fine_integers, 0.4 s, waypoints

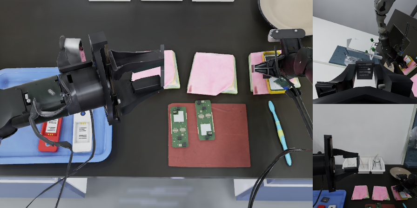R 438 -317 38, 42 2 -91, -5 100 0, 48. L 229 6 424, 33 -94 -10, -30 0 -95, 33. Camera 5 -2 854, 38 1 -93, 0 -100 -1
43752,-31672,3836,-666,27079,121,4756,22854,581,42391,-7143,21974,-20851,3288

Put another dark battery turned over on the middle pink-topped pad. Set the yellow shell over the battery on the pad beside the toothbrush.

43856,-31573,3647,-715,27124,126,880,22847,593,42363,-7136,21980,-20832,0
